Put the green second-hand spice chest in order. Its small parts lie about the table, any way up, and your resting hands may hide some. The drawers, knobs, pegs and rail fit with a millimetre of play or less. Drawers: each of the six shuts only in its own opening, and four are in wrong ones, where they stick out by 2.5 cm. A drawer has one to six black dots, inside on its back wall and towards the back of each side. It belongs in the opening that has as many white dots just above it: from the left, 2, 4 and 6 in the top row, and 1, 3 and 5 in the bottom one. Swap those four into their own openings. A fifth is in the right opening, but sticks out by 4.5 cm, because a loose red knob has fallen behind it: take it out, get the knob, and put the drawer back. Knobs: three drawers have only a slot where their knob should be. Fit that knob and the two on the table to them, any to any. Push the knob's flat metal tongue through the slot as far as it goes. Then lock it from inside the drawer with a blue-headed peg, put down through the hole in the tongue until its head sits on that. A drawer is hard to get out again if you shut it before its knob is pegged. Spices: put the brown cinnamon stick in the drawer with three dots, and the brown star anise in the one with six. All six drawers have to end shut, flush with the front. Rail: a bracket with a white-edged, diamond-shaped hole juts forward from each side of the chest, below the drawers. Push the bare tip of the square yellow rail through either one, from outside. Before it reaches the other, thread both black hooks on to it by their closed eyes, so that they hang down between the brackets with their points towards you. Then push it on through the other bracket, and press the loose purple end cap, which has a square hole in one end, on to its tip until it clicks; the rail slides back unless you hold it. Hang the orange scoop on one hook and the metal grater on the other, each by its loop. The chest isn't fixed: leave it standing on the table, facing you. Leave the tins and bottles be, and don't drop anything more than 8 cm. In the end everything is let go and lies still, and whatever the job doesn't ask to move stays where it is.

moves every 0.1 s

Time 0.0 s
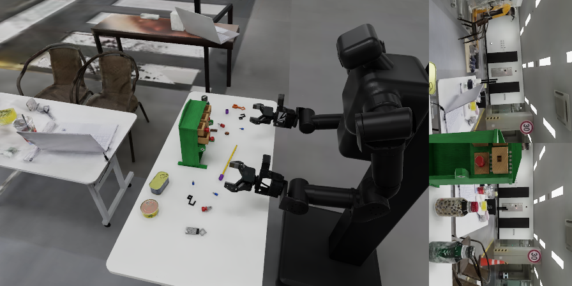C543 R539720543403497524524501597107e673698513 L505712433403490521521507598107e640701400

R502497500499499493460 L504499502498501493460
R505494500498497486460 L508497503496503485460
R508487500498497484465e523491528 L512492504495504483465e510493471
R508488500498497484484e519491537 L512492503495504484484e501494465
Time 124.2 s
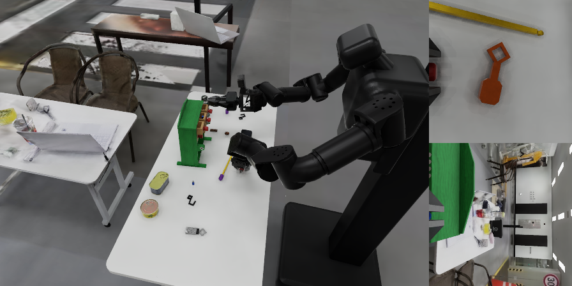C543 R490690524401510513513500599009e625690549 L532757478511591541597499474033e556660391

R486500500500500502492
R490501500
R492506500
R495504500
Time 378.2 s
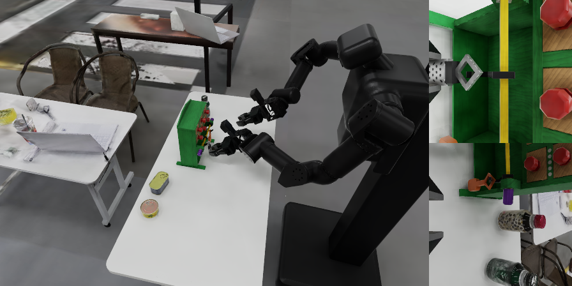C543 R529728533420557521526500597035e624659579 L494747497420557517521500598028e586693418

L496504503e489493501
L496504503e488492501
L494503501
L495504501
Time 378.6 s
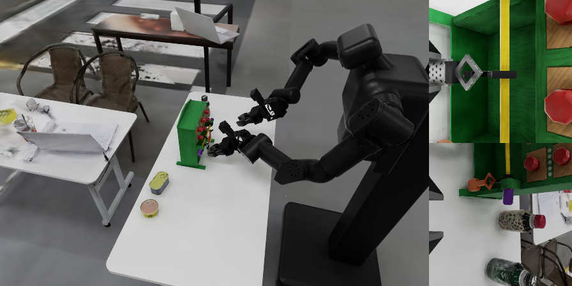C543 R529728533420557521526500597035e624659579 L492749497420557518521500598028e582691419

L496505502
L496505502
L498503502500500501514e493495502
L500500502500500501511e494496500
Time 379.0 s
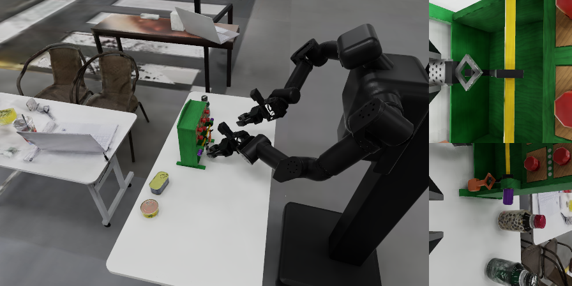C543 R529728533420557521526500597035e624659579 L491751498419557518521499598032e581690421

L499499501499500501509
hold
hold
hold
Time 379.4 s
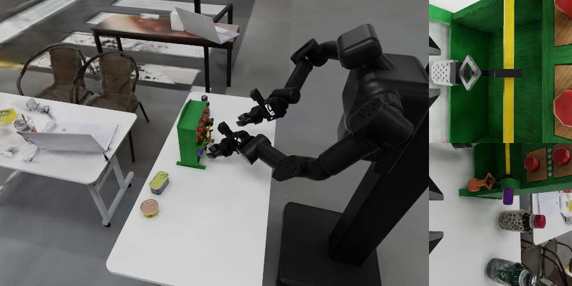C543 R529728533420557521526500597035e624659579 L491751498419556517521500598037e581689421

hold
hold
hold
hold
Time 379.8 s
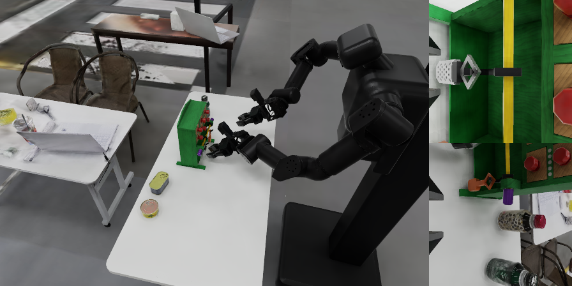C543 R529728533420557521526500597035e624659579 L491751498419556517521500598037e581689421

hold
hold
hold
hold
L508494498
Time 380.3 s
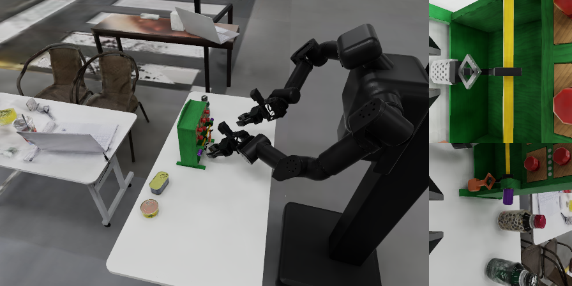C543 R529728533420557521526500597035e624659579 L492750498419556517521500598037e581690420

L515489496
R486495495501499504500 L518489497
R473490490502499508500 L518491497
R473491488501499507500 L514494498e498500485
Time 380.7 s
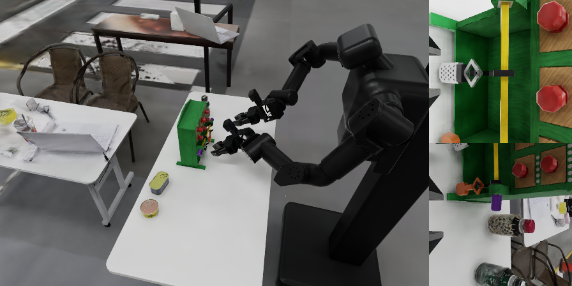C543 R523726531417551522525500597035e621661577 L497745497419556517520500598037e582692414

R473491488502499507500 L514490492e496499479
R469489487502499509500 L514482487
R473490488501499508500 L512484489
R473491488502499508500 L514486488
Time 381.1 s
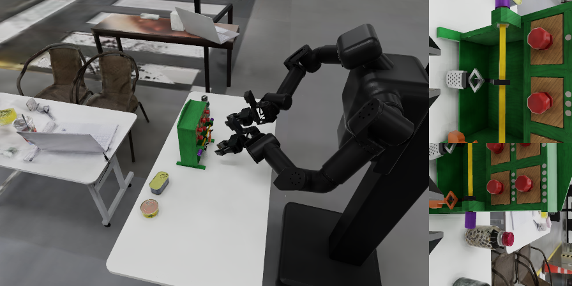C543 R512722526411541522524500597035e614664571 L502739492419556517521500598037e582692406

R469490488503499509500 L515483485
R474491487501498507500 L513485488
R474490488501499507500 L510488481
R471489489502499508500e488512480 L509489471500501500500
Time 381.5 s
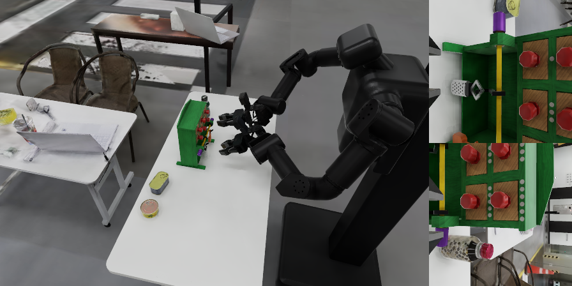C543 R501717522407530521522500598035e609667566 L507733485419556517521500598037e583691396

R473490487502499508500e489512480 L507491470
R487498494500500503500 L505493471
R497502497 L503494468500502499500
L501496468
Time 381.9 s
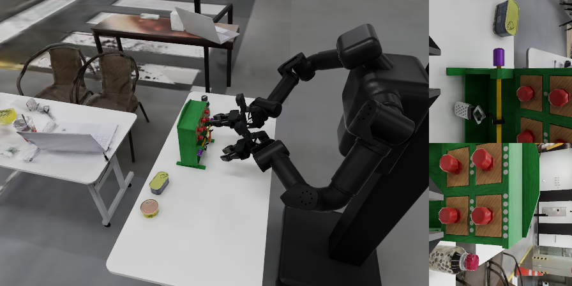C543 R496716520405525521521500598035e606669562 L508730473419556518522500598037e584689383

L501496467
L502497468
L500497469
L501499483
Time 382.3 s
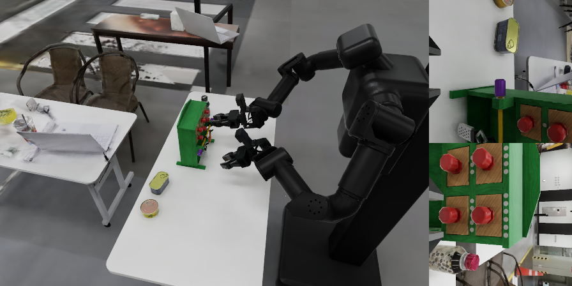C543 R496716520406525521522500598035e606669562 L508729462419556518522501597037e586685373

L501499486
L501499486
L500500484
L501500488
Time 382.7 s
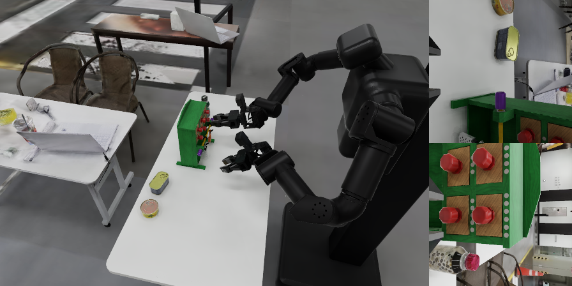C543 R496716520406525521522500598035e606669562 L507728455419556518522501597037e587683368

L501500491
L501500492
L501500493
L501500493
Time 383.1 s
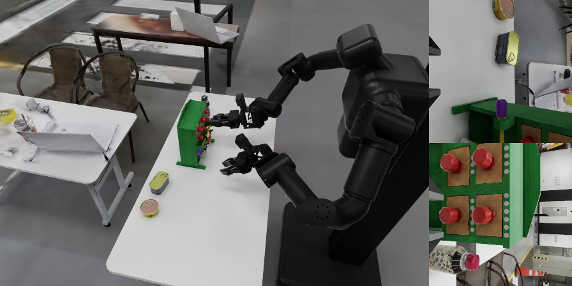C543 R496716520406525521522500598035e606669562 L507728452419556518522501597037e588681365

L501500493501501500500
L501500494
L501501497
hold
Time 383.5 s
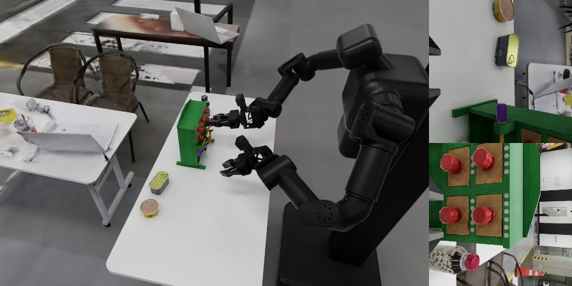C543 R496716520406525521522500598035e606669561 L507728450419556519523500597037e589680364

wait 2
R493500501
R487501502
R485499503
R487498503
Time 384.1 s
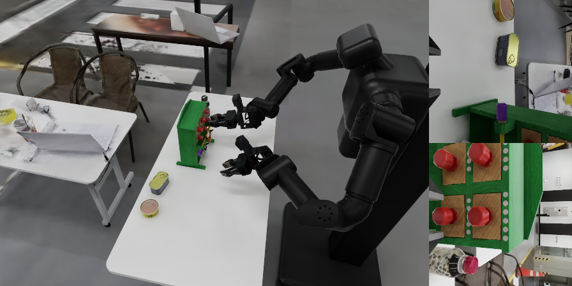C543 R493717520406526521521500598035e605670560 L507728450419556519523500597037e589680363

R490498503
R491498502
R493498502
R494497501
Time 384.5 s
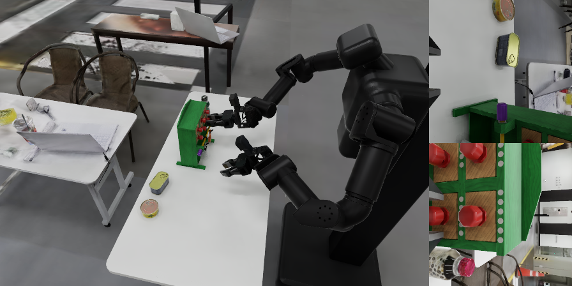C543 R489717521406526521521500598035e603669558 L507728450419556519523500597037e589680363

R493498502
R492498502
R495498501
R498498500
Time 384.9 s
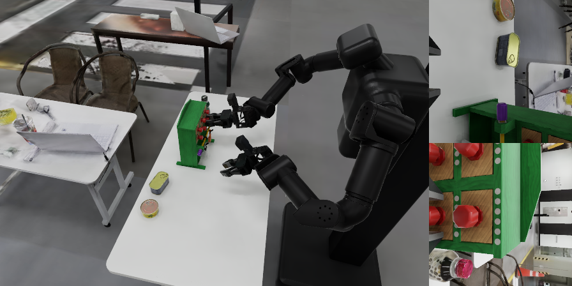C543 R487717521406526521521500598035e603669558 L508728450419556519523500597037e589680363

R499498501
R499498501
R499498501
R499498501
R499498501
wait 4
R513499497
R527500494
R535500495
